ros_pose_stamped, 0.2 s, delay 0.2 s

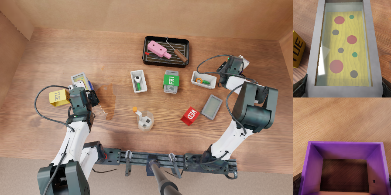R 475 -414 58, 56 -52 -64, -68 -74 0, 81. L 275 347 93, 67 35 -65, 46 -89 0, 70. Camera -19 39 858, 37 1 -93, 6 -100 1
right_pose: {position: {x: 0.4749, y: -0.4139, z: 0.0579}, orientation: {x: 0.844, y: -0.330, z: 0.394, w: 0.152}}
right_gripper: {position: 0.0811}
left_pose: {position: {x: 0.2751, y: 0.3472, z: 0.0934}, orientation: {x: -0.884, y: -0.212, z: -0.404, w: 0.098}}
left_gripper: {position: 0.0704}

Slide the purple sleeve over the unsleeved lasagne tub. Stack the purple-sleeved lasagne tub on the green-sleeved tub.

right_pose: {position: {x: 0.4760, y: -0.4116, z: 0.0869}, orientation: {x: 0.847, y: -0.342, z: 0.382, w: 0.143}}
right_gripper: {position: 0.0402}
left_pose: {position: {x: 0.2799, y: 0.3465, z: 0.1267}, orientation: {x: -0.888, y: -0.193, z: -0.408, w: 0.093}}
left_gripper: {position: 0.0293}
